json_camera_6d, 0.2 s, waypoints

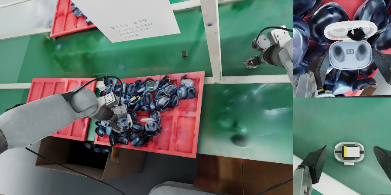R 442 -162 783, 16 -14 98, 86 -47 -21, 70. L -107 123 886, 33 38 86, 32 82 -48, 61. Camera 861, -36 -27 -89
{"right": {"position": [0.442, -0.162, 0.783], "rotation": [-0.490, -0.870, -0.047, 0.857, -0.472, -0.206], "gripper": 0.070}, "left": {"position": [-0.107, 0.123, 0.886], "rotation": [0.887, -0.436, -0.151, 0.319, 0.817, -0.481], "gripper": 0.061}}

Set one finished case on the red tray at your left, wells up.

{"right": {"position": [0.427, -0.170, 0.739], "rotation": [-0.492, -0.870, -0.043, 0.858, -0.475, -0.196], "gripper": 0.070}, "left": {"position": [-0.134, 0.103, 0.838], "rotation": [0.885, -0.442, -0.149, 0.329, 0.817, -0.473], "gripper": 0.046}}
